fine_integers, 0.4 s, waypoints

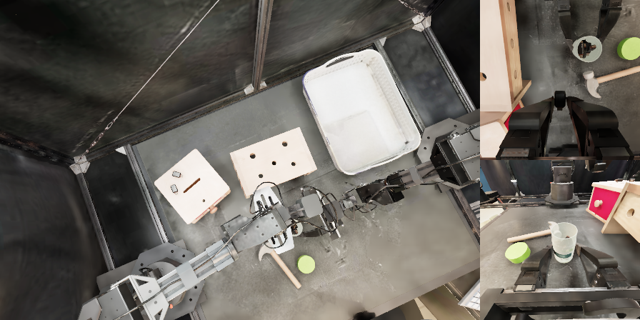R -6 69 37, -2 97 -25, 100 2 0, 46. L 47 137 158, -1 -8 -100, -100 3 1, 14. Camera 77 207 1058, 15 -7 -99, -40 -92 0
-648,6876,3748,-13775,-14012,-10647,4608,4740,13734,15810,21450,-22121,758,1371

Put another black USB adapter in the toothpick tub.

-641,6658,3468,-13932,-14093,-10587,72,-799,7841,12657,21098,-21831,1430,0
